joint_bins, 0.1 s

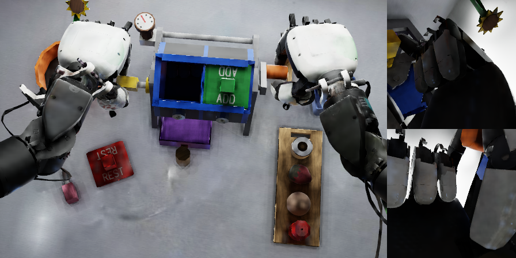R joints -30 -76 79 56 26 -99, 562 -78 90, 9 76 -65, -99 -2 -16, 18, tips 44 96 67, 45 51 72, 27 74 5, 40 74 -9, 51 73 -27. L joints 29 -65 69 -84 -31 130, 521 170 84, 6 -66 -75, 100 2 6, 17, tips 36 -94 68, 35 -50 69, 12 -75 5, 24 -76 -10, 38 -78 -26. Camera 229 24 890, 27 3 -96, 11 -99 0

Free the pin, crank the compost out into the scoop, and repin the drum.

133 131 123 138 127 117 0 128 128 128 128 128 128 128 128 128 128 128 128 128 128 128 128 128 128 128 128 129 0 128 128 128 128 128 128 128 128 128 128 128 128 128 128 128
